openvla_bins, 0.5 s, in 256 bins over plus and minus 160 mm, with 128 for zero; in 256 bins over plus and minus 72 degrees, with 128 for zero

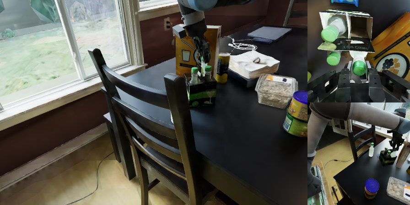R 209 -186 815, 38 75 54, -17 -52 84, 24. Camera 482, -8 -84 -53

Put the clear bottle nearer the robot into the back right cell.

129 135 132 128 128 128 0
